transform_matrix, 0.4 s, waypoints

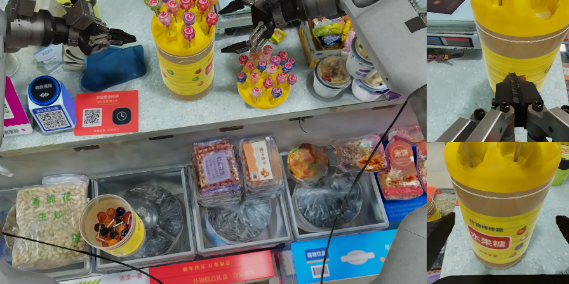R 650 -42 194, 8 90 -43, 100 -9 1, 100. L 657 149 198, 15 -83 -54, -98 -18 0, 0. Camera 105 51 925, 37 -5 -93, -14 -99 0
right matrix: 0.034 0.996 0.084 0.650 0.426 -0.091 0.900 -0.042 0.904 0.005 -0.427 0.194; gripper: 0.100
left matrix: 0.098 -0.984 0.147 0.657 -0.536 -0.177 -0.826 0.149 0.839 0.002 -0.544 0.198; gripper: 0.000

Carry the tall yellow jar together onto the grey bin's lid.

right matrix: 0.035 0.996 0.082 0.650 0.426 -0.089 0.900 -0.024 0.904 0.004 -0.428 0.193
left matrix: 0.096 -0.984 0.151 0.656 -0.535 -0.179 -0.826 0.130 0.839 -0.002 -0.543 0.198
